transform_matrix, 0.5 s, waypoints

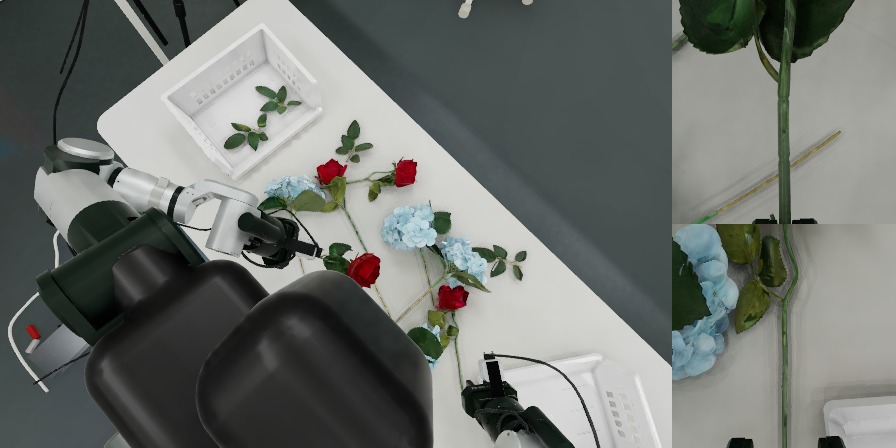R 245 -363 139, 19 24 -95, 80 -60 1, 27. L 150 174 152, 18 -32 -93, -87 -49 0, 4. Camera 153 20 1056, 13 13 -98, 72 -69 0
right matrix: 0.568 0.801 0.188 0.245 0.764 -0.598 0.242 -0.363 0.307 0.006 -0.952 0.139; gripper: 0.027
left matrix: 0.457 -0.871 0.181 0.150 -0.809 -0.492 -0.321 0.174 0.368 0.000 -0.930 0.152; gripper: 0.004

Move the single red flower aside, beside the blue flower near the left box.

right matrix: 0.567 0.802 0.188 0.245 0.764 -0.598 0.242 -0.363 0.306 0.006 -0.952 0.139; gripper: 0.026
left matrix: 0.278 -0.950 0.139 0.097 -0.840 -0.311 -0.446 0.138 0.467 0.007 -0.884 0.145; gripper: 0.000
